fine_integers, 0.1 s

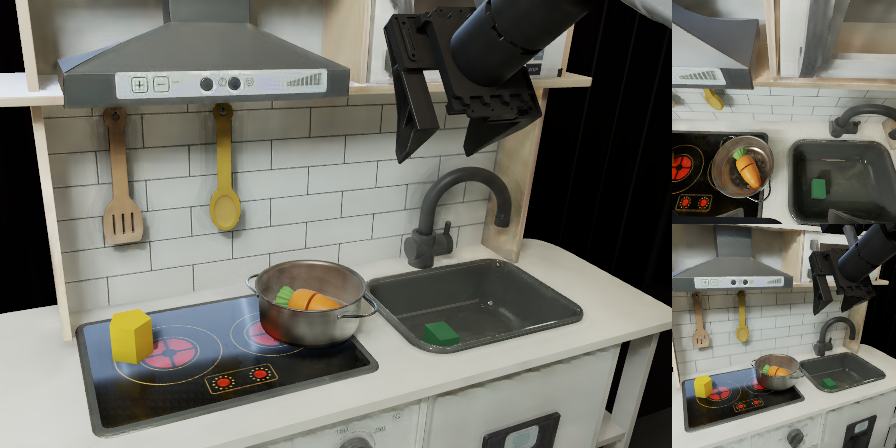R 354 6 224, 78 1 -62, 1 -100 0, 74. Camera -120 346 378, 83 -41 -38, -43 -90 5
35442,602,22401,-28298,-123,-13602,7385

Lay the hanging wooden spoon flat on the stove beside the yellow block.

37172,3898,20900,-27846,118,-15006,7386
